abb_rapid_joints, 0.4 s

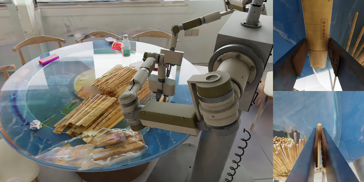R joints -23 29 -89 101 64 103, 427 -363 91, -5 35 -93, -99 -13 0, 4. L joints 22 98 -70 111 -77 7, 348 -88 91, 1 -15 -99, 100 6 0, 33. Camera -47 888 938, 40 -70 -60, -87 -50 0
T_ROB_R: MoveAbsJ [-22.5,28.6,-88.9,100.7,63.9,103.3], vmax, fine, tool0;
T_ROB_R: g_MoveTo 4.0;
T_ROB_L: MoveAbsJ [22.3,98.1,-70.3,111.0,-77.2,7.3], vmax, fine, tool0;
T_ROB_L: g_MoveTo 33.3;

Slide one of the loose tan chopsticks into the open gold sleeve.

T_ROB_R: MoveAbsJ [-19.8,24.1,-95.1,100.3,64.3,109.0], vmax, fine, tool0;
T_ROB_R: g_MoveTo 0.0;
T_ROB_L: MoveAbsJ [17.3,90.6,-79.3,106.4,-78.8,7.3], vmax, fine, tool0;
T_ROB_L: g_MoveTo 28.6;
